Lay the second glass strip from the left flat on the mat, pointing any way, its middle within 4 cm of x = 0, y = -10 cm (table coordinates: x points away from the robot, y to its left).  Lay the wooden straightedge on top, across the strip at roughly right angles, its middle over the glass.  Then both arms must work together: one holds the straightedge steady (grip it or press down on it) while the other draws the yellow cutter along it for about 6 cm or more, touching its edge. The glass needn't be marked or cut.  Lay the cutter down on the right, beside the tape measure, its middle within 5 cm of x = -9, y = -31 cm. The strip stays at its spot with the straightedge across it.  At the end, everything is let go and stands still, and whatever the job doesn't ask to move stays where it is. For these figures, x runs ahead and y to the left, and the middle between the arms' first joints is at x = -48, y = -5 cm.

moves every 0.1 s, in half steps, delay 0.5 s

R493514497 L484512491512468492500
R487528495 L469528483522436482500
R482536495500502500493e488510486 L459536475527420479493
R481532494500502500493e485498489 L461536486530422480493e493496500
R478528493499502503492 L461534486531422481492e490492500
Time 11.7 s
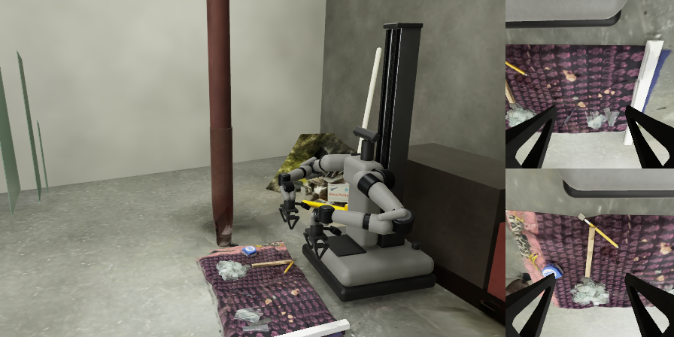C517 R543729745499600500527500404089e587672816 L565723657498600502525503403089e639665613

R475530495 L460530477527422479500
R482532488497502499494e487508485 L453528474526422482494
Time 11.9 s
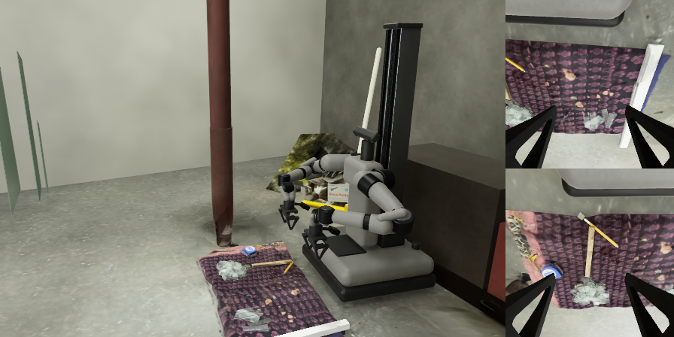C517 R542732744499600500526500403089e587674815 L562725654502600507544505410089e639666614

R485534489e483500485 L455534485529422482500
R475528493499502503494 L458536485530422480493
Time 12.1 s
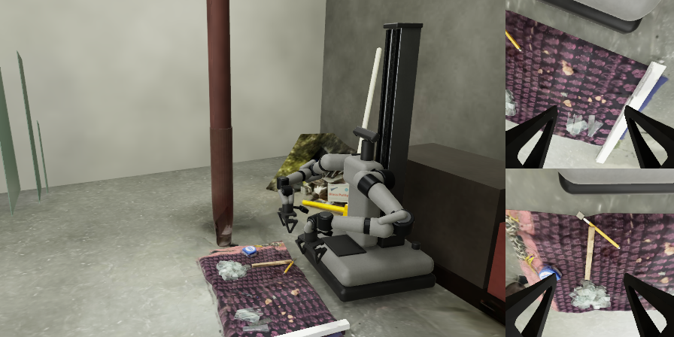C517 R541736744501600500526500403082e586675814 L558729653505598519567510427082e638667614

R474528491 L461542483530422480495
R484532487497502499493 L459542482529422482494
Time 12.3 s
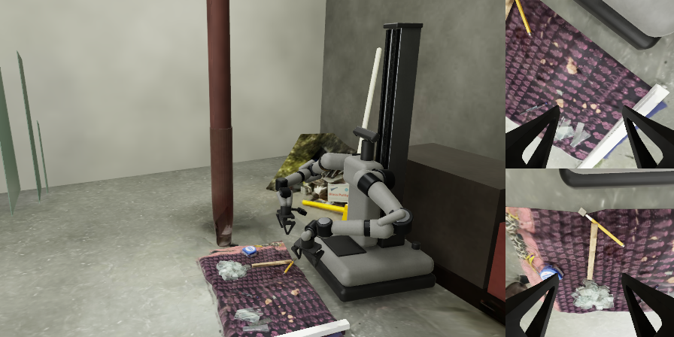C517 R538738744498600501524501403078e585676813 L555732650506596528585510448079e638667614

R488536489e486512480 L460544484526420482500
R486536490499500498494e485508481 L459548482515418490493
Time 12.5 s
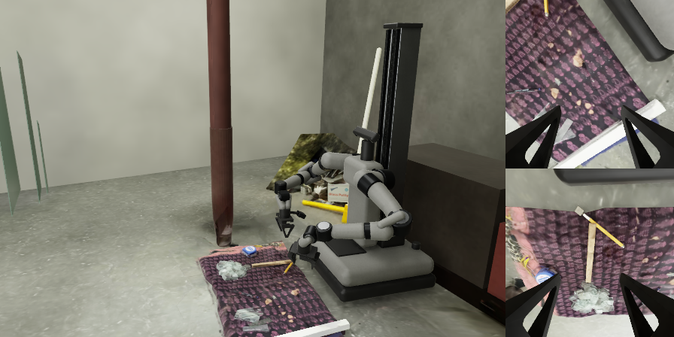C517 R538743743501600500524500403074e584677811 L550734648502592538596509474075e637669615

R479530490 L456548482504418499495
R475528488499502503494 L461552483501416502493
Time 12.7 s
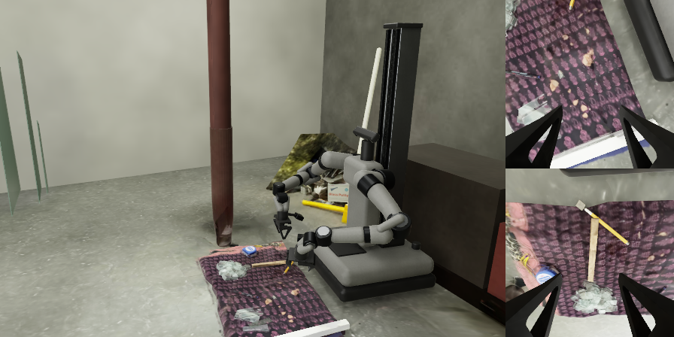C517 R533745743498600501522501402070e583678810 L546737645497588546600503502070e637673616

R482532488 L463554489503416501500
R486534487497500499494 L465558488503418501493e488588564
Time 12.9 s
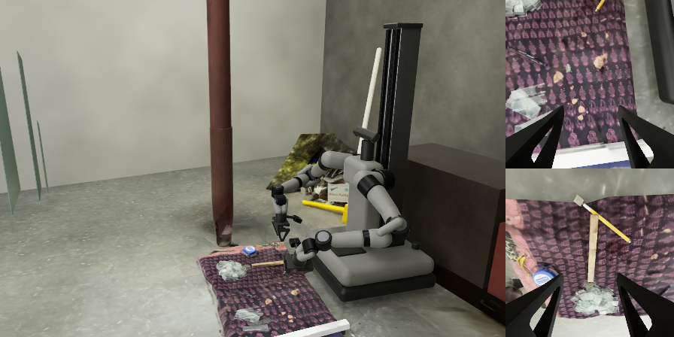C517 R533749743500600500521500402065e582680808 L541741643488585552596496529067e636677617

R488536489 L463558489503418501495e477596584
R485534489499502498493 L462556487503416501493
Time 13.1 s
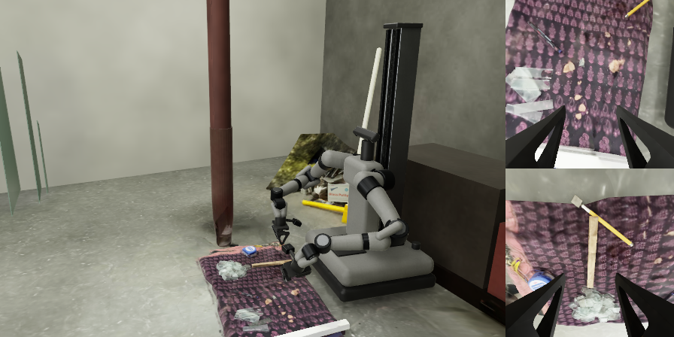C517 R531753743500600501521501402062e581681806 L536745639473585546582496556062e637681620

R482534488 L465560488503416501495
R482532488498502501494 L465562495503416501493
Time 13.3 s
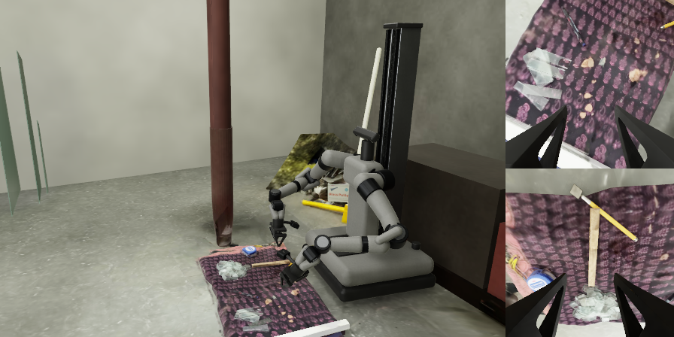C517 R528755742499600501520501402058e580684804 L532750636459585534562498578059e636689624

R482530488 L465562492503416501495
R482532488497500499494 L464562493504416499493
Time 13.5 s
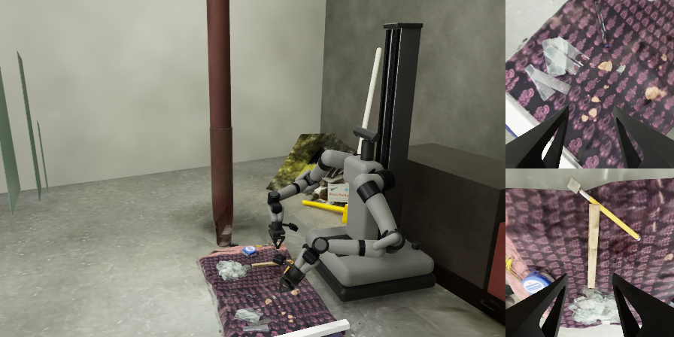C517 R527759742499600500520501402054e580686801 L527754634449584521538500592054e634697631

R485536489 L461558496504418502500
R490520490 L471534510504452502500
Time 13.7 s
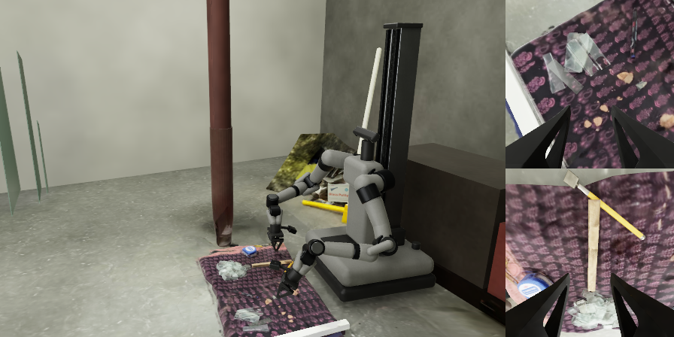C517 R526763741500600501518501402049e579689799 L523758630444583504509501600050e630707643

R493500490 L478502520505486504500e466490545
R495496493 L493496507e489498520
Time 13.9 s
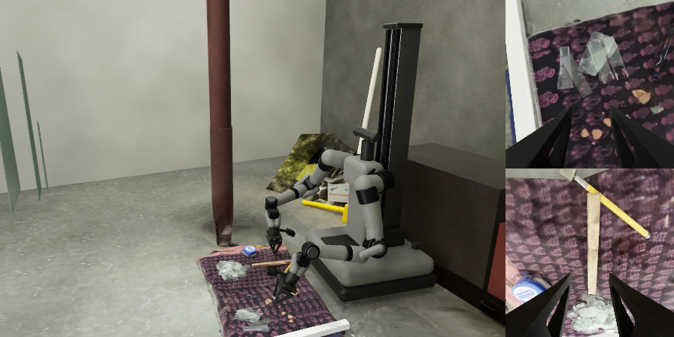C517 R523765741499600501517501402046e579691796 L520764627445582486478502598045e622713657

R498496494 L500502507
R501498494 L502506511
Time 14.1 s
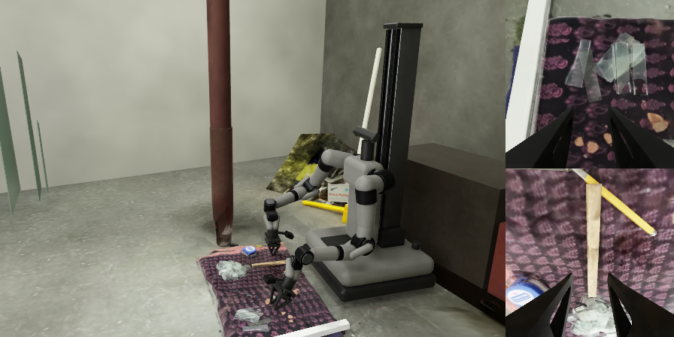C517 R522770741501600501517501402042e578693794 L518771624452583470450502587041e614714669

R499498496 L502508511
L503508508
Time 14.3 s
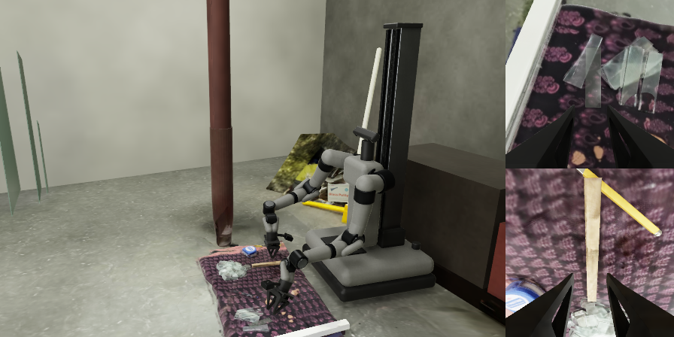C517 R522771740500600500517500402042e578693792 L515772625453582468445501584041e609713674

R499498496 L502506506
L502504503
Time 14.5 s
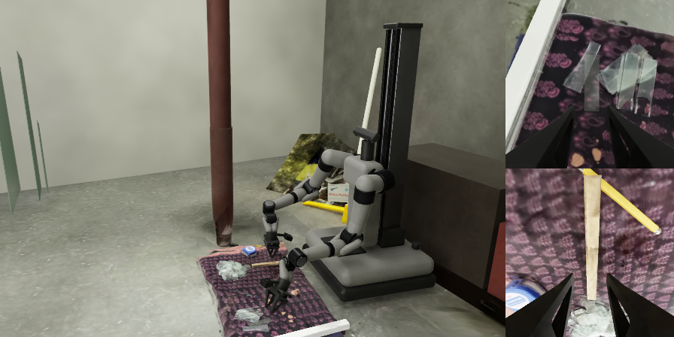C517 R522770740500600500517500402042e578693792 L515771625452582468445501583041e608713675

L502502503
hold
hold
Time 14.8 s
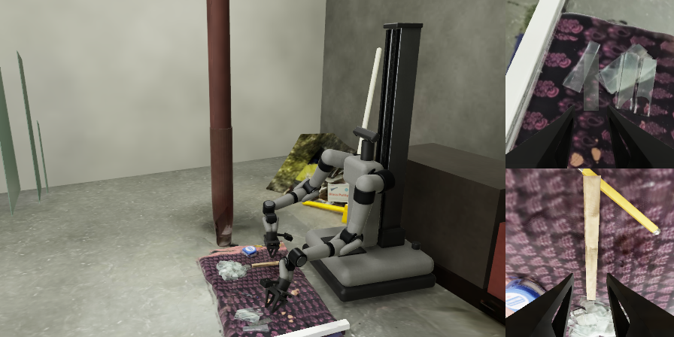C517 R522770740500600500518500402042e578693792 L514771625452582468445500583041e608713675

hold
hold
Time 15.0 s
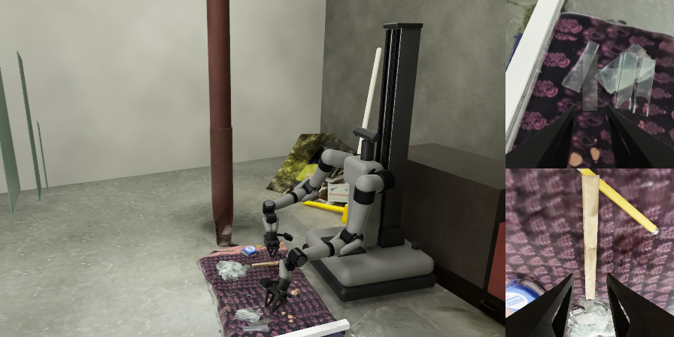C517 R522770739500600500518500402042e578693792 L514771625452582469445500583041e608713676

R501528502501502502500 L486526490
R503556501 L475552481
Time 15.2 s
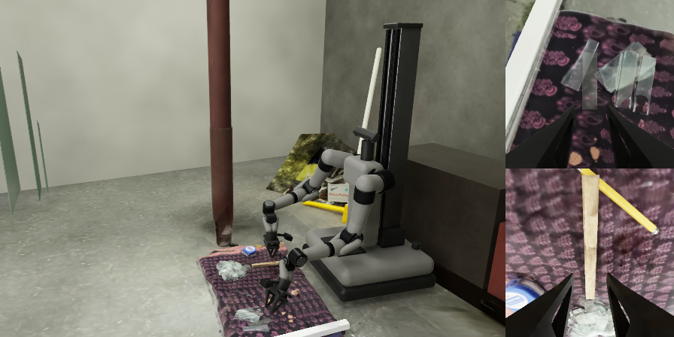C517 R522770739500600500518500402042e578693792 L515772626453582469445500583041e608713676

R509558499 L480546482
R513546498 L484518487e473484507
R505526497 L486506490e480490516
R500516500 L488504496
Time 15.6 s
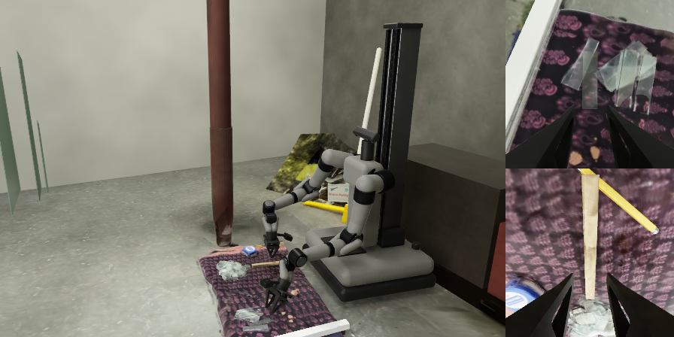C517 R520771739498600500518500402042e578694791 L515774626453583469445500584041e607712675

R500512500 L492504503
R500500500 L500500500500500500500
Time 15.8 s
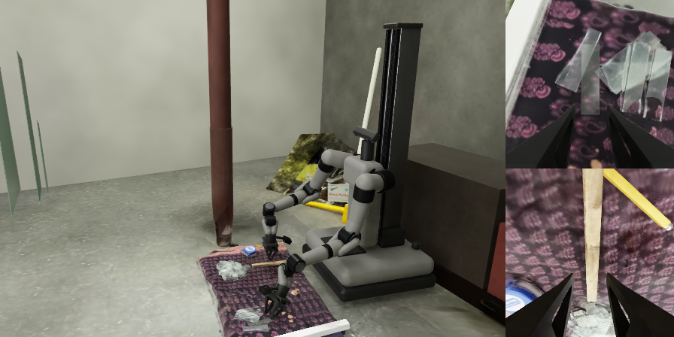C517 R521777740498600501517501402042e579697789 L514782625455584470445500583041e604710674

R500500500
hold
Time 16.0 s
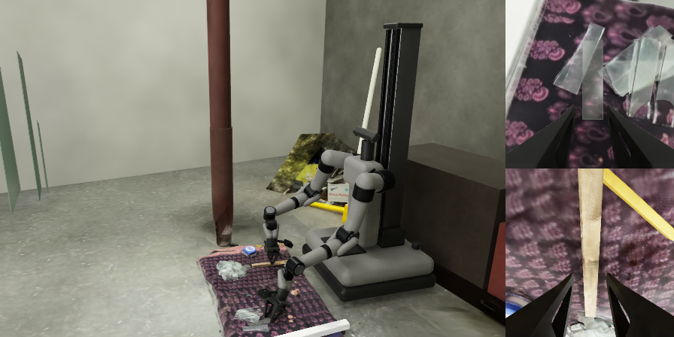C517 R522780739499600500517501402042e579698788 L514782622454583469444501583041e602709675

hold
hold
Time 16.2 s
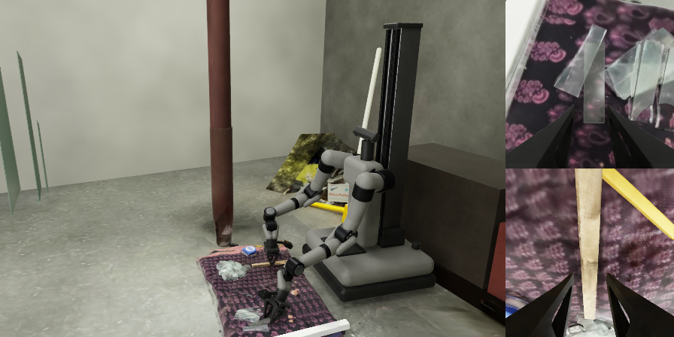C517 R521781739499600500517500402042e579698787 L513782623454583469444500583041e602709675

R499504503 L497500499
R501508504 L494500502498500504500
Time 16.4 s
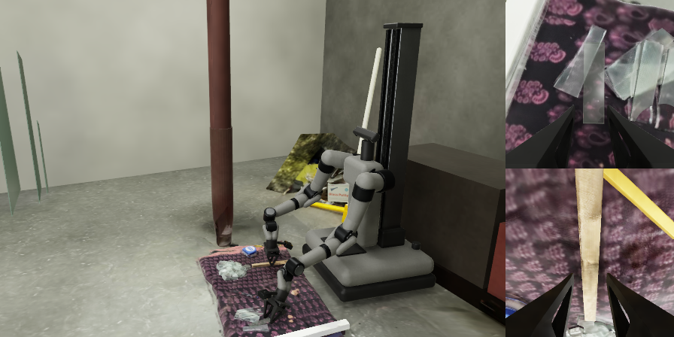C517 R522781739499600500517500402042e579698787 L513783623454583469444500583041e602709675

R502506503500500500465 L494500502498500504470
R503502501499500498465 L494498499499500503470
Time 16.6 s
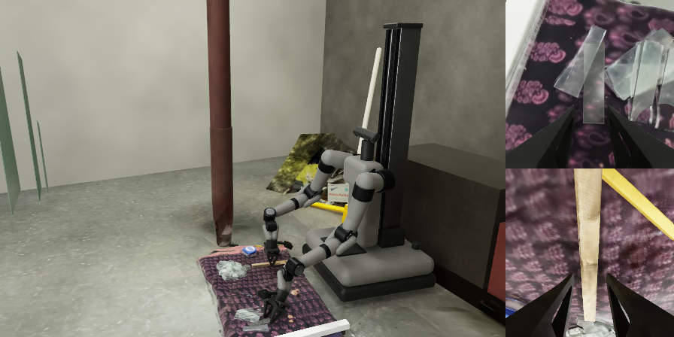C517 R522781739499600500517500402042e579698787 L513783623454583469444500583041e602709675

R502500499499500498479 L497500499498500501483
R503502501500500500490 L498500501498500501486
R503502501500502500490 L498502501500500500486
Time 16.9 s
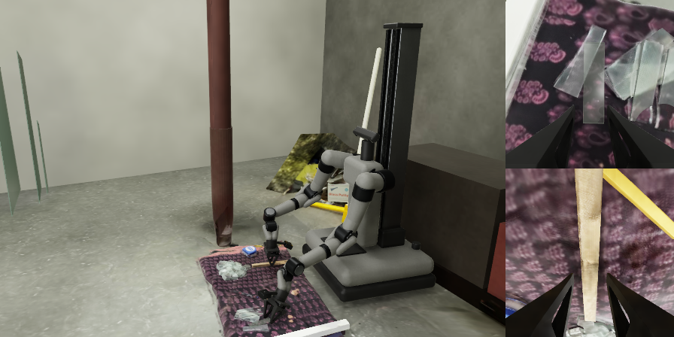C517 R521782739499600500517500402042e579698787 L513783623454583469445500583041e602709675

R502500499500502500490 L498500501500500500486
R503484501 L497484499
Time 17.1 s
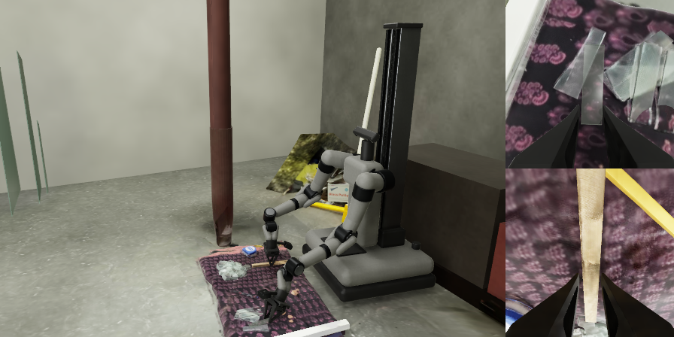C517 R521782739499600500517500402018e579699786 L513783623453583468444500583025e602709675

R503466501 L496464498
R502440503 L509440513e517516539
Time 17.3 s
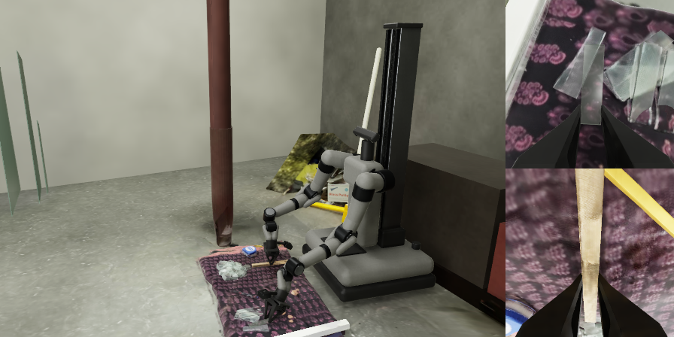C517 R521782740499600500518500402018e579699786 L513783623453583468444500583025e602709675

R501424509 L520424525e529522553
R498448508 L518458526
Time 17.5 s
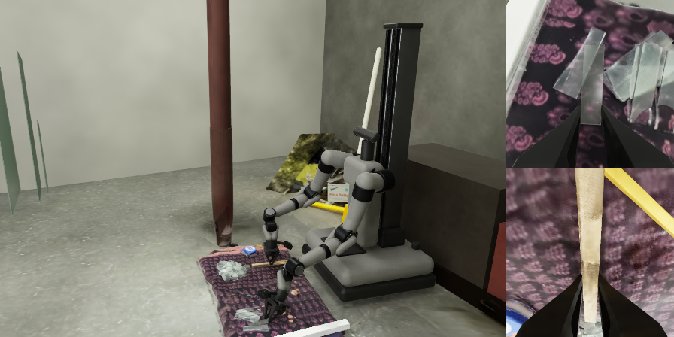C517 R521782740499600500518500402018e579699787 L513782623453583469445500583025e602709675

R496482508 L511496512
R501502504 L510512500
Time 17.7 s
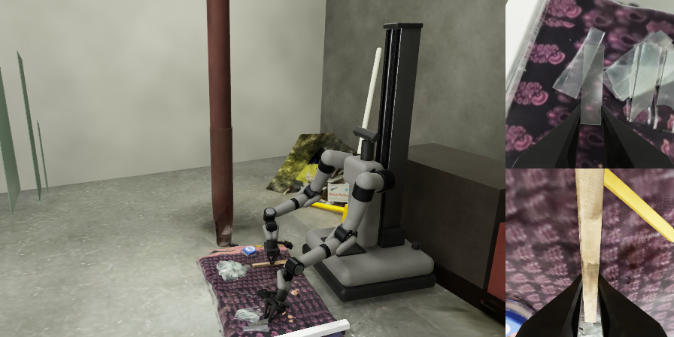C517 R523779738501600499517499402018e580698788 L513780623454583469445500583025e602709676

R504504502 L509506499
R502502503 L505502497
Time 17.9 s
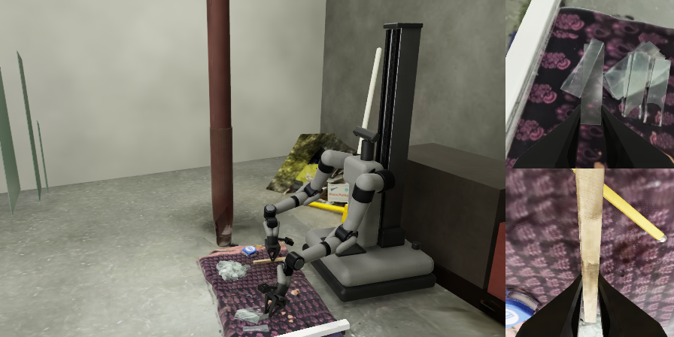C517 R523772739500600499517499401018e579695791 L514771624453582467444501583025e604711680

L506504498
L503502498
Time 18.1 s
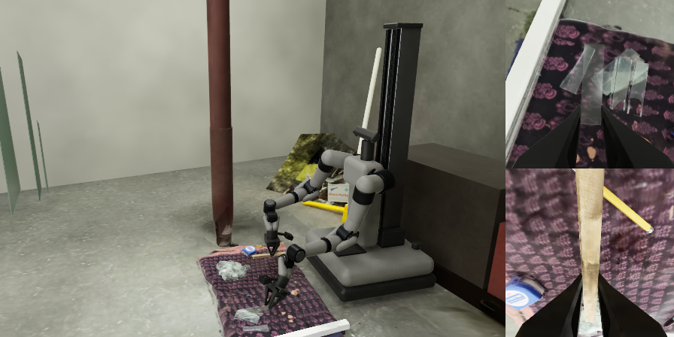C517 R522768739499600498517499401018e579694793 L513769627452582468445500583025e605712682

hold
hold
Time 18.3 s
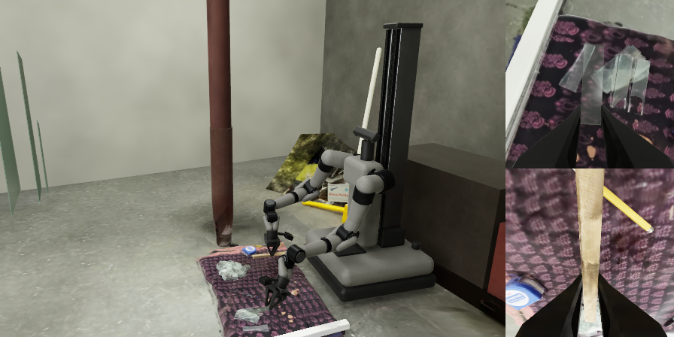C517 R522769739499600498517499402018e579694793 L514770627452582468445500583025e605712682

hold
hold
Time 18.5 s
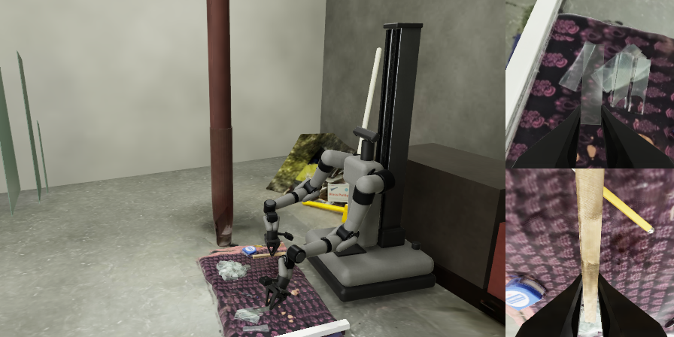C517 R522769739499600499517499401018e579694793 L514770627452582468445500583025e605712682

hold
L503494539500526500490
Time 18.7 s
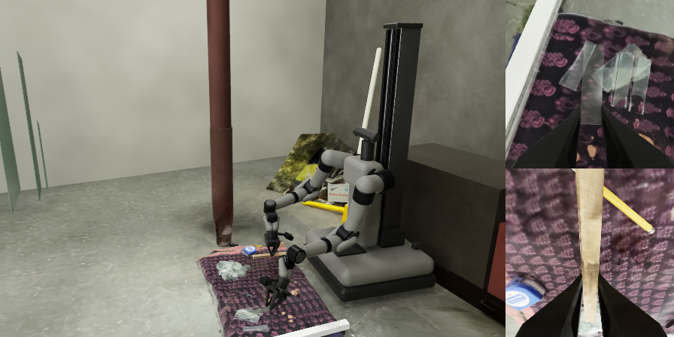C517 R522769739499600500517500401018e579694793 L514770627453582469445500583025e606712682

L504488580498552501490
L510492602498564501490
L520498593499562498490
L518498590499562498490
L512494591499564498490
L509496601500552500490
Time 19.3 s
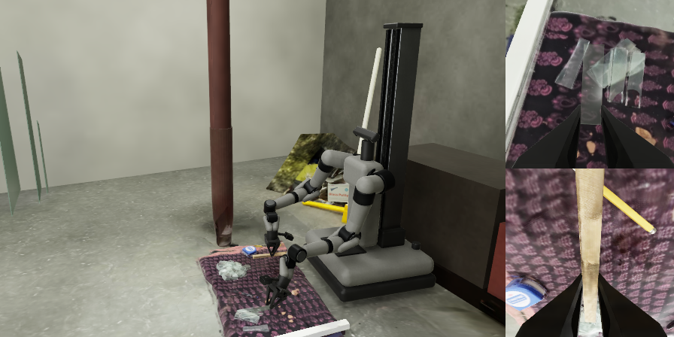C517 R522769739499600500517500401018e579694793 L514768635447582478461500592025e611715679

L503490600497538502490
L502494615499518503490
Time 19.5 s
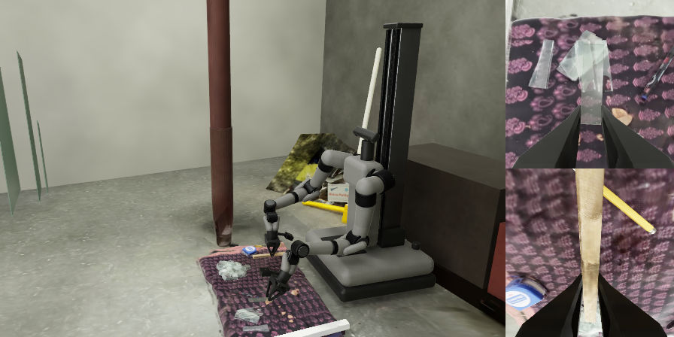C517 R522769739499600500517500401018e579694793 L515768645444582489482500598025e619717674

L503500621
L506508618501494502490
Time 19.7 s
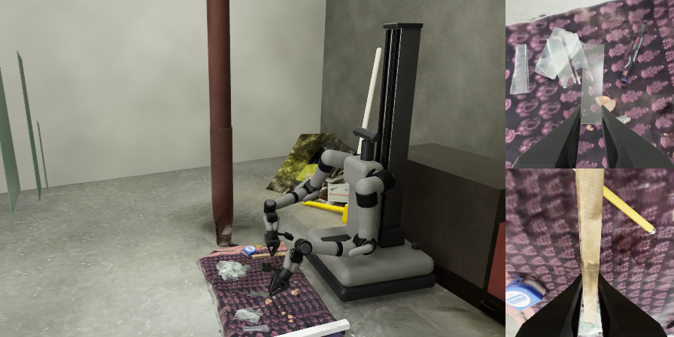C517 R522769739499600500517500401018e579694793 L517769655445583502504500600025e624717668

L511516621503494501490
L504528594
